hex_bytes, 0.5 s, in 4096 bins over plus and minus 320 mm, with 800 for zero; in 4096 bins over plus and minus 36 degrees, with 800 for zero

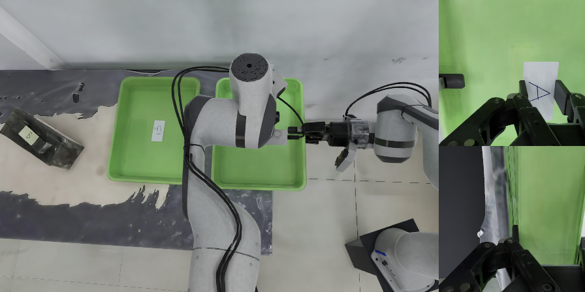R 109 963 291, -100 3 7, -2 -100 4, 50. L -2 882 289, 1 100 -2, -100 1 5, 35. Camera 999, -11 96 26, 99 12 0

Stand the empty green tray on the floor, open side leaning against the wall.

7F38BE6BD88A7BB7D1E4789A86280E8117FD80FFFD
